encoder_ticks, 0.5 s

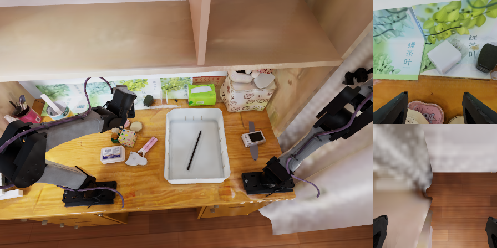R joints -56 109 128 -91 -22 -52, 270 -636 309, 47 -3 -88, -1 -100 3, 90. L joints -36 80 42 -12 -35 -24, 333 228 135, 76 15 -63, 9 -99 -13, 50. Camera -202 -12 858, 50 -3 -86, -6 -100 0
1410,3285,3499,1014,1797,1452,90,1639,2964,2526,1916,1651,1773,50

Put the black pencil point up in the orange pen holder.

1410,3285,3499,1014,1797,1452,90,1532,3037,2656,1771,1666,1685,51
